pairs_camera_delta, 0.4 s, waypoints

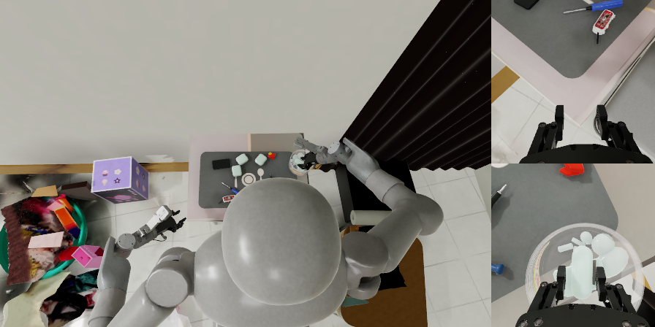R 266 -8 1286, -41 12 91, 45 -83 32, 32. L -277 223 1147, 56 -26 78, 68 68 -26, 35. Camera 1263, -1 -36 -93

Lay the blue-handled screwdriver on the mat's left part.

R: position x=-24 y=-1 z=-52 rotation rx=+0.2 ry=-0.4 rz=+0.0 grip=+1 | L: position x=+0 y=+0 z=+0 rotation rx=+0.0 ry=-0.1 rz=+0.1 grip=+1
